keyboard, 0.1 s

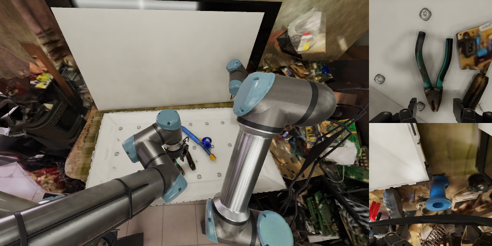R 512 649 658, 74 67 -8, 12 0 99, 88. L 12 679 235, 12 98 -12, 73 0 69, 58. Camera 751, 6 82 57, 100 -7 0

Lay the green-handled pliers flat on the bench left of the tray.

L> f4 x2
